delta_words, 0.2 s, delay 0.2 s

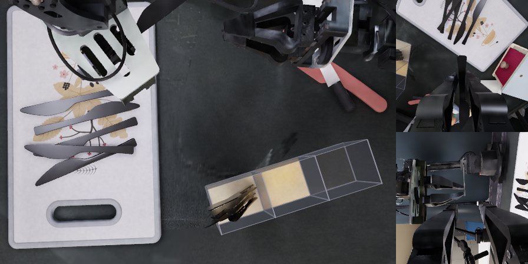R 48 488 147, -99 0 13, 0 100 -1, 26. L -94 477 115, 1 100 0, -62 1 78, 10. Camera 709, 2 100 7, 100 -2 0

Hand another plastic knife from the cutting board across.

R right 0 tipaway 0 close 1 L right 30 near 1 tipaway 1 close 8
